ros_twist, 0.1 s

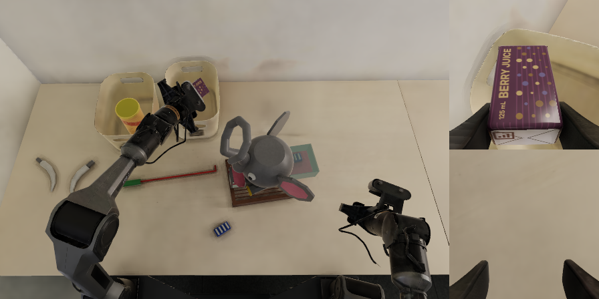R 177 -344 161, 30 -14 -94, -40 -92 0, 57. L 510 126 218, 79 -20 -57, -58 -52 -63, 49. Camera 21 8 915, 42 1 -91, 0 -100 -1

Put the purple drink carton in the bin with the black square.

right_twist: {linear: {x: 0.000, y: 0.000, z: 0.000}, angular: {x: 0.00, y: 0.00, z: 0.00}}
right_gripper: {position: 0.056}
left_twist: {linear: {x: 0.085, y: -0.043, z: -0.008}, angular: {x: 0.43, y: 0.48, z: -0.37}}
left_gripper: {position: 0.044}
